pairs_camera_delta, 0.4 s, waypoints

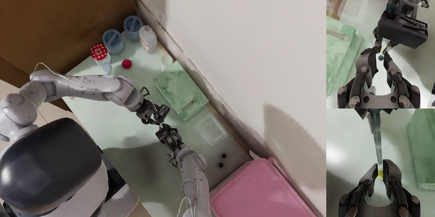R -6 85 1403, -54 -62 56, 79 -60 10, 9. L -18 56 1306, 59 50 63, -53 83 -17, 10. Camera 1471, 0 -16 -99

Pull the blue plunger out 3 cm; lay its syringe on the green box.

R: position x=+0 y=+0 z=+0 rotation rx=+0.0 ry=+0.1 rz=+0.1 grip=-9 | L: position x=+0 y=-2 z=-9 rotation rx=+0.0 ry=+0.3 rz=+0.1 grip=-10
